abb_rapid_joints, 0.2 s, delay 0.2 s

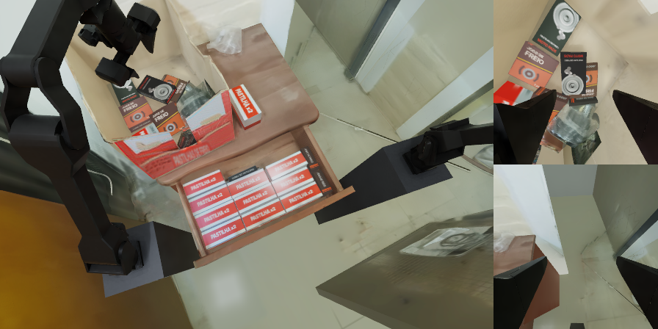R joints 0 70 74 -44 -1 0, 352 -397 285, 77 2 -64, 1 -100 -1, 86. L joints -21 125 123 -78 0 -69, 429 230 147, 17 -7 -98, 72 -67 17, 71. Camera -72 121 647, 31 -10 -95, -31 -95 0
T_ROB_R: MoveAbsJ [-0.2,69.8,73.9,-44.0,-1.1,0.1], vmax, fine, tool0;
T_ROB_R: g_MoveTo 86.0;
T_ROB_L: MoveAbsJ [-21.3,124.9,123.3,-77.8,-0.2,-68.8], vmax, fine, tool0;
T_ROB_L: g_MoveTo 71.1;

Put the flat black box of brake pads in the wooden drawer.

T_ROB_L: MoveAbsJ [-20.9,133.1,127.5,-81.5,-0.2,-68.6], vmax, fine, tool0;
T_ROB_L: g_MoveTo 71.3;
